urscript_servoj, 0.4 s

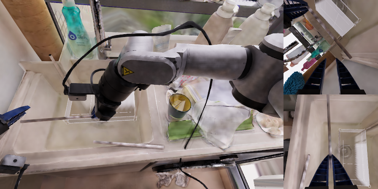R joints -80 -35 73 -95 94 -58 70, 327 99 48, -6 48 -87, 100 7 -3, 8. L joints 38 27 22 -141 -112 -41 68, 319 292 109, 84 -28 -45, -17 66 -73, 29. Camera 115 7 507, 53 -15 -83, -10 -99 12
servoj([-1.3923, -0.6039, 1.2718, -1.6504, 1.6367, -1.0120, 1.2255]) # right
rq_move(234) # right
servoj([0.6564, 0.4684, 0.3909, -2.4633, -1.9555, -0.7194, 1.1857]) # left
rq_move(183) # left

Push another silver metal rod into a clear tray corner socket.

servoj([-1.2899, -0.5999, 1.0352, -1.2674, 1.3528, -1.1028, 0.5029]) # right
rq_move(255) # right
rq_move(179) # left
